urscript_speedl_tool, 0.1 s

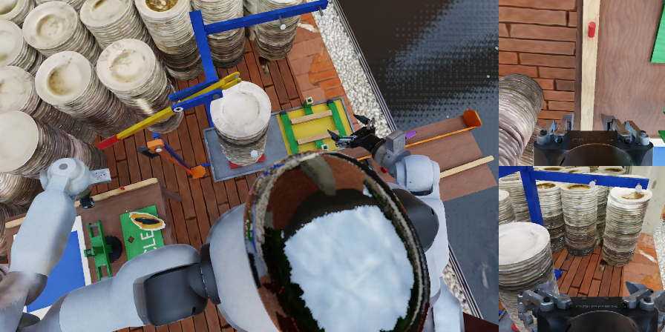R 303 858 355, -43 56 71, 85 0 52, 103. L -567 981 112, -33 94 -10, 31 1 -95, 42. Camera 1474, 0 97 23, 100 0 0

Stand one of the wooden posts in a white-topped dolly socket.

speedl(in_tool([0.000, 0.000, 0.000, 0.00, 0.00, 0.00]), a=5) # right
rq_move(0) # right
speedl(in_tool([-0.008, 0.000, 0.025, 0.00, 0.00, 0.00]), a=5) # left
rq_move(152) # left
